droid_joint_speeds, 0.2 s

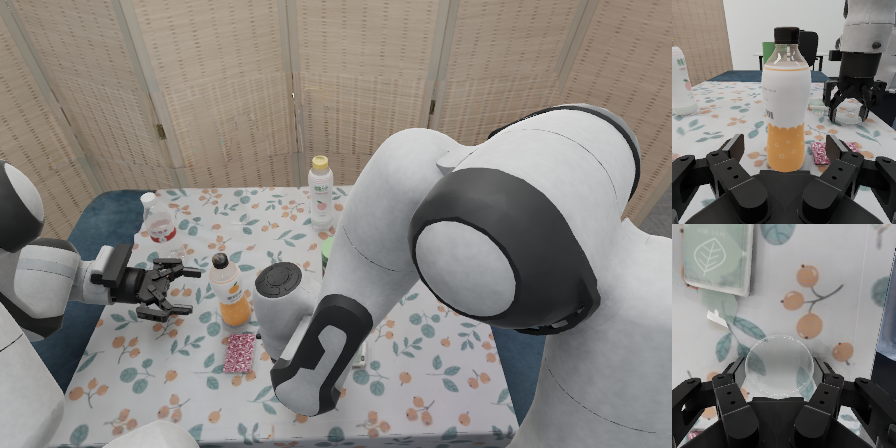R joints 23 16 19 -150 -20 164 108, 290 62 18, 0 0 -100, -100 1 0, 67. L joints 35 38 -5 -116 -54 90 112, 459 271 97, -3 -98 -21, -100 3 0, 85. Camera -82 3 832, 70 -5 -71, -7 -100 0

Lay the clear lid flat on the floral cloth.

[-0.02, 0.00, 0.02, 0.00, -0.01, 0.00, 0.01, 0.68, -0.02, 0.00, 0.02, 0.00, -0.01, -0.01, 0.01, 0.00]
